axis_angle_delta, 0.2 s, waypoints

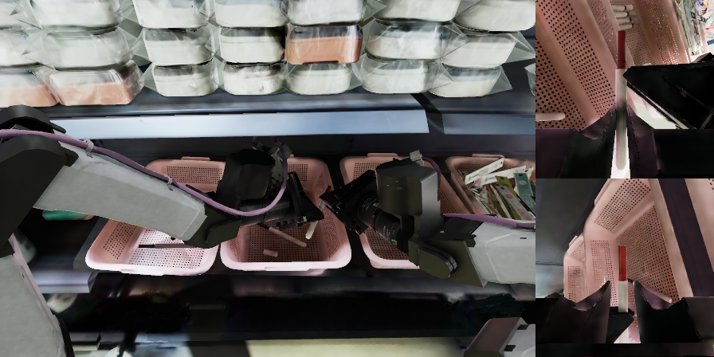R 300 -126 129, 90 25 -36, -16 -58 -80, 26. L 275 -94 116, 51 -78 -35, -42 -59 69, 10. Camera -94 5 532, 76 0 -65, -1 -100 -1

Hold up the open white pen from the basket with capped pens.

right position: -0.2 -0.3 0.2; gripper: 2.6
left position: -0.1 -0.1 0.2; rotation: -0.77 0.46 -0.45 0.8; gripper: 0.0
